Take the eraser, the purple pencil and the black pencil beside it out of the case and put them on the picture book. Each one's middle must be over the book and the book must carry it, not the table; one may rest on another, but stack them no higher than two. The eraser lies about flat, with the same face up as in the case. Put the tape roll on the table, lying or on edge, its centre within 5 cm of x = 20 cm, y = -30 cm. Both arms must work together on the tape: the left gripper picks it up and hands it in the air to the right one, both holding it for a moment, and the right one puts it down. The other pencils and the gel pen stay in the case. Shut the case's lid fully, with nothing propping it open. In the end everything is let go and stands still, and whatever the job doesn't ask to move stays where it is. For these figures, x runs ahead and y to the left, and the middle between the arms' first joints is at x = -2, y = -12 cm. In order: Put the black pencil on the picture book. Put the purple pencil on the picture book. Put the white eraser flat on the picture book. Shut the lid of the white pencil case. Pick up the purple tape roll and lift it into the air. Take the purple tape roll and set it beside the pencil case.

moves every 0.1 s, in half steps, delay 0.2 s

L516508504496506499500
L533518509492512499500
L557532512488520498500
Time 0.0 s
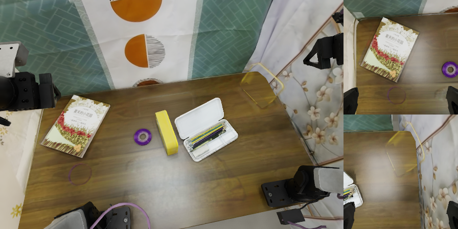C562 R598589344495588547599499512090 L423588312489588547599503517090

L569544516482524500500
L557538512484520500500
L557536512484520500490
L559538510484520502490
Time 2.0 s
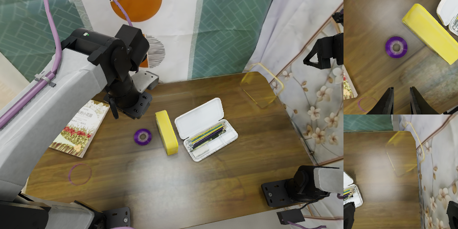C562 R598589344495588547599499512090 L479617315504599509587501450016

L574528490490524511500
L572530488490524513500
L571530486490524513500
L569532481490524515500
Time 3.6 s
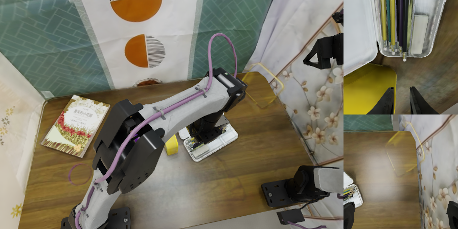C562 R598589344495588547599499512090 L518644305482598489556501417016

L485534492495504509500
L487530492495504509500
L487530492495504509500
L487528492495504509500
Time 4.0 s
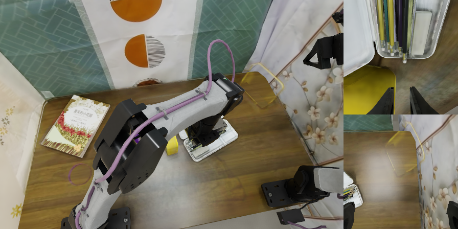C562 R598589344495588547599499512090 L518648305481598489555501417016

L485530490495504509500
L483530490495504507500
L483526490495504507500
L487520492497504508500
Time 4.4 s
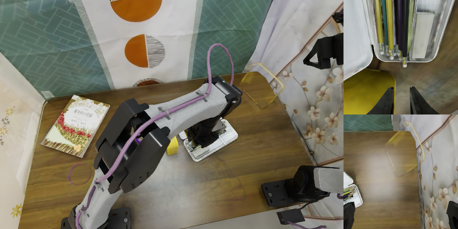C562 R598589344495588547599499512090 L517651305481597488555501417016

L491510495497504506500
L489508494497502508500
L487508492497502508500
L487506492495502507500
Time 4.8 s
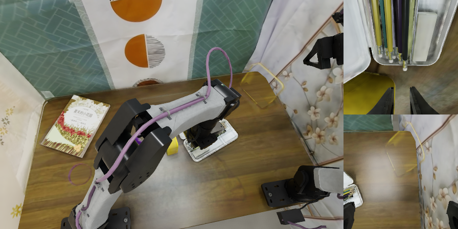C562 R598589344495588547599499512090 L517652305481597488555501416016

L487506492495502507500
L489506492495502507500
L491504493497502506500
L493500495
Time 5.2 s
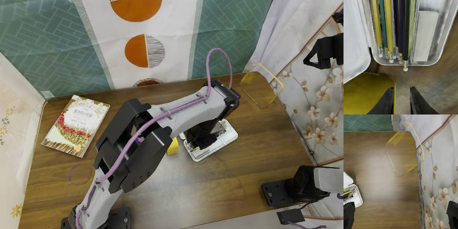C562 R598589344495588547599499512090 L516653304479597488554501416016

L496498497
L496498497
L498498498
hold
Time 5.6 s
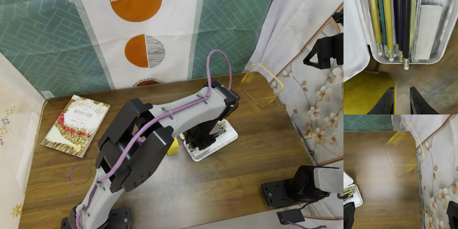C562 R598589344495588547599499512090 L515653304478597487554501416016

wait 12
L506506497
L511514495
L513518496
L516522498500500498500
